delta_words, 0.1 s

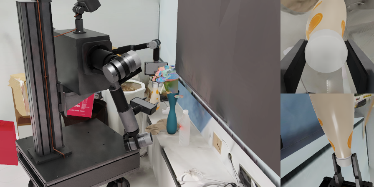R 73 769 1965, 45 6 89, -86 -22 45, 82. L 104 693 2058, -1 100 0, -100 -1 -1, 31. Camera 952, 0 34 94, 100 0 0

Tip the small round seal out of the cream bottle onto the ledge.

R right 6 down 26 away 7 tipnear 6 ccw 7 tipright 10 L right 0 tipaway 0 close 31
